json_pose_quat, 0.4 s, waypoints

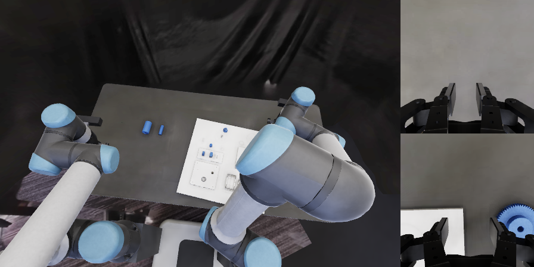R 524 -377 52, 0 0 -100, -16 -99 0, 48. L 310 381 140, 0 -1 -100, 0 -100 1, 25. Camera 40 -42 951, 44 3 -90, 10 -100 2
{"right": {"position": [0.524, -0.377, 0.052], "rotation": [0.001, 0.997, -0.080, -0.002], "gripper": 0.048}, "left": {"position": [0.310, 0.381, 0.140], "rotation": [0.003, 1.000, 0.000, -0.002], "gripper": 0.025}}

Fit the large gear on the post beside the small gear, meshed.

{"right": {"position": [0.500, -0.445, 0.049], "rotation": [0.001, 0.996, -0.086, 0.001]}, "left": {"position": [0.309, 0.382, 0.140], "rotation": [0.003, 1.000, 0.001, -0.002], "gripper": 0.026}}
